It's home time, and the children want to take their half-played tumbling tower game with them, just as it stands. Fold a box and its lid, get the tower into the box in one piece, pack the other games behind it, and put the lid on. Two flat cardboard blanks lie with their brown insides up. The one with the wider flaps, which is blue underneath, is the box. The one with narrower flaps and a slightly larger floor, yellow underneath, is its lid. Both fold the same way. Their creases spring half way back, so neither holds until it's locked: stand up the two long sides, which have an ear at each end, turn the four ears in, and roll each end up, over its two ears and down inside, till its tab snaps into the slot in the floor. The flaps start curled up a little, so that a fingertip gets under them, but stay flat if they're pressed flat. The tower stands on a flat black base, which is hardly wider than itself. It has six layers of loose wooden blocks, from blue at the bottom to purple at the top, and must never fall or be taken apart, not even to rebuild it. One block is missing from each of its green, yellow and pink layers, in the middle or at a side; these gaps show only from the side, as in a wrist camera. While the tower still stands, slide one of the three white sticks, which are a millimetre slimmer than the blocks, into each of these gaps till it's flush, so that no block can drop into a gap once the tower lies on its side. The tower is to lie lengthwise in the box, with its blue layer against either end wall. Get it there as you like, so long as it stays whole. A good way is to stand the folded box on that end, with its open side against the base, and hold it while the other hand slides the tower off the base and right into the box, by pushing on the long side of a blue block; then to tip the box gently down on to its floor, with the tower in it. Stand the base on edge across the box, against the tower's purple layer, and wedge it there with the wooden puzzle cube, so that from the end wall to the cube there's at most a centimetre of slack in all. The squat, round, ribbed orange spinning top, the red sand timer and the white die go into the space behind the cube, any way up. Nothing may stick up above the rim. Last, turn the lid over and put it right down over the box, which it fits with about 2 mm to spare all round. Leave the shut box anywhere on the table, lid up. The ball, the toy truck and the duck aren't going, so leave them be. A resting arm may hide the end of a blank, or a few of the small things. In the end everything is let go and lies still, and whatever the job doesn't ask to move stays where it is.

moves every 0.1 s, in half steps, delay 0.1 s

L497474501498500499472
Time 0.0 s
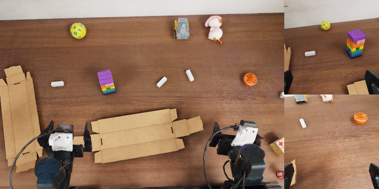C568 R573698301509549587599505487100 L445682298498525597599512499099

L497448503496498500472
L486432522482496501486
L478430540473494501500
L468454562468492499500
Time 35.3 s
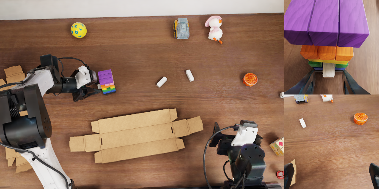C568 R573698301509549587599505487100 L459716341578559522526501404038

L478504495
L471504496
L471504500
L470506504506498501500
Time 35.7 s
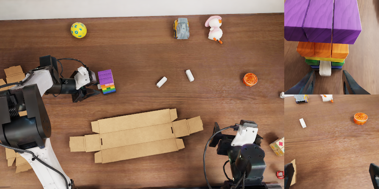C568 R573698301509549587599505487100 L458716340578559521526499403038

L472506505506500501500
L471506502
L471506502
L472504505505500502500
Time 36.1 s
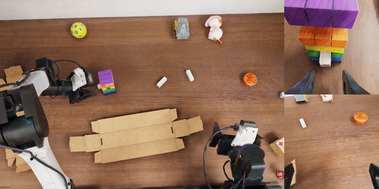C568 R573698301509549587599505487100 L455717339578558521527499404038

L477502507507500503500
L483502508505500502500
L486502507
L486502507
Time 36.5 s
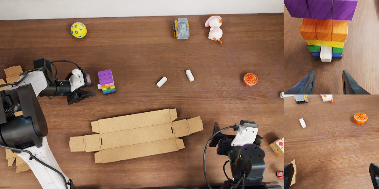C568 R573698301509549587599505487100 L454717339578558522527500404038

L486502507
L486502507
L489502506
L492502503
hold
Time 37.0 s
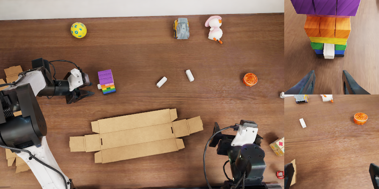C568 R573698301509549587599505487100 L452717340578558523527502404038

hold
hold
L506500501500500500462
L512500503500500500462
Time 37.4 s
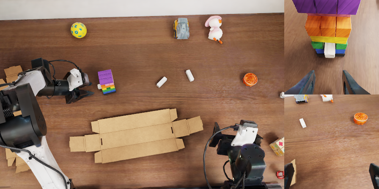C568 R573698301509549587599505487100 L452717340578558523527502404025

L516500503500500500487
L522498501
L524498500
L526498496
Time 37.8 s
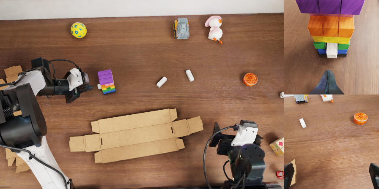C568 R573698301509549587599505487100 L452717341578558524527503404000

L523498493
L517498492
L515498491
L515498491
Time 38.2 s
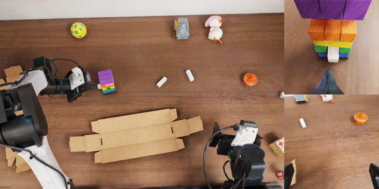C568 R573698301509549587599505487100 L453717341578558524527503404000

L515498491
L512496492
L506494496
L502490501
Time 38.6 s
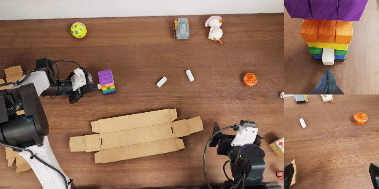C568 R573698301509549587599505487100 L455718340578558522527500404000

L501490503
L501490503
L499492502
L500496500
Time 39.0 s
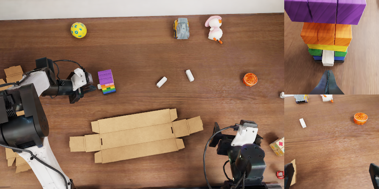C568 R573698301509549587599505487100 L455717340578558523527501404000

hold
L502498501
L505498502
L508498501
L510498502
L510500502
